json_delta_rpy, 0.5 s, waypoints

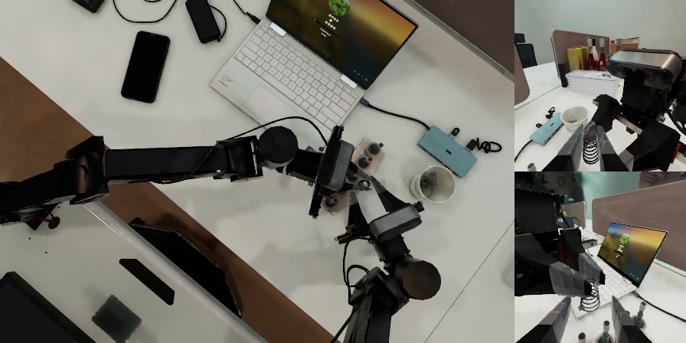R 467 -226 157, 48 88 0, 88 -48 0, 41. L 467 -223 188, 36 -93 0, -93 -36 -1, 14. Camera 294 -110 889, 10 7 -99, 62 -78 0

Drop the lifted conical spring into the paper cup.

{"right": {"position": {"x": 0.5, "y": 0.0, "z": -0.1}, "rotation": {"roll": 0.0, "pitch": 0.0, "yaw": -0.2}, "grip": 0.11}, "left": {"position": {"x": 1.6, "y": 1.5, "z": 0.8}, "rotation": {"roll": -0.1, "pitch": 0.2, "yaw": 0.2}, "grip": 0.08}}
